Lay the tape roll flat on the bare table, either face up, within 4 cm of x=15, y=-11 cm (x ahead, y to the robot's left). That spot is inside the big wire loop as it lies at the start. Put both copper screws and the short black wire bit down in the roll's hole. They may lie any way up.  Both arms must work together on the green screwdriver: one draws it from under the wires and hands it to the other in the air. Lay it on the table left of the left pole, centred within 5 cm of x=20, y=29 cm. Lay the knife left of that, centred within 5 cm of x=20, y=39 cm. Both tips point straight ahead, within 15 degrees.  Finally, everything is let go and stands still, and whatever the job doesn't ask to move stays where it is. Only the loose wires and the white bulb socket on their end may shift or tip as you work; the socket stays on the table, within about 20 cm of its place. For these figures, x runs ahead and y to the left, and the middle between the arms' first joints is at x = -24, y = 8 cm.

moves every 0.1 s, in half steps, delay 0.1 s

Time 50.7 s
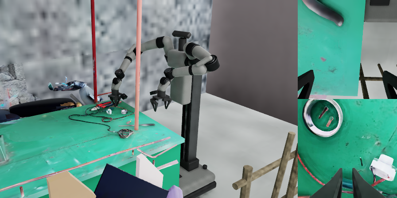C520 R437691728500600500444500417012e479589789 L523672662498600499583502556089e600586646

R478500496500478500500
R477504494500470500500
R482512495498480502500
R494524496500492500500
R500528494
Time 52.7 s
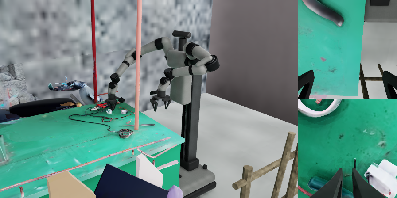C520 R431701728500600502461502408012e477597784 L523672662498600499583502556089e600586646

R497510490
R497510488
R499510488
R499506488
R499504490
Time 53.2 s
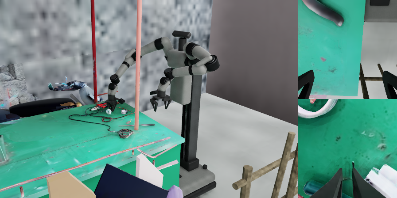C520 R431702728500600502461502408012e477599782 L523672662498600499583502556089e600586646

R497502492
R497502492
R497502492
R500502494
hold
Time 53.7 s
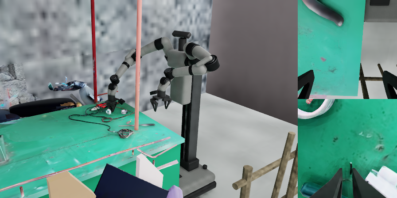C520 R430703727500600501461501408012e477599782 L523672662498600499583502556089e600586646

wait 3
R500502500
R500506500
R500508500
R502510500
R502510500
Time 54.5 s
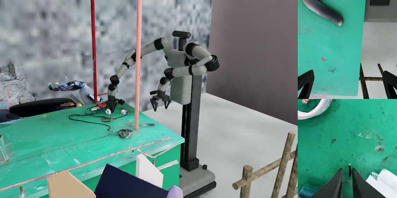C520 R430704727500600500462500408012e477600782 L523672662498600499583502556089e600586646

R500508500
R500506500
R502506500
R504506500
R502506500
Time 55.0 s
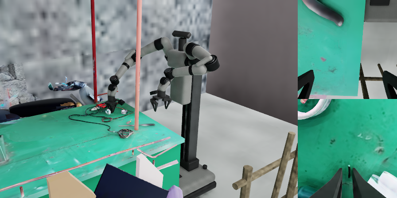C520 R430704726500600500462500407012e477600781 L523672662498600499583502556089e600586646

R504506500
R504506500
R504506500
R504506500
R504506500
R504506500
R504506500
R504506500
R504506500
R504504500500498500495
R504502500500498500495
R504500500500500500495
R502496500498500500495
R500496502
R502496502
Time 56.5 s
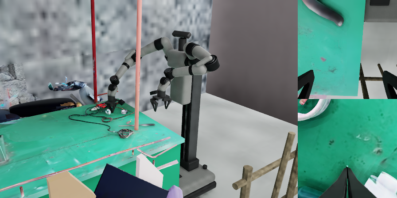C520 R430704726500600499463499407001e477600781 L523672662498600499583502556089e600586646

R498496506
R498498504
R500498502502500500509
hold
R500498504
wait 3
R502490506
R505480510
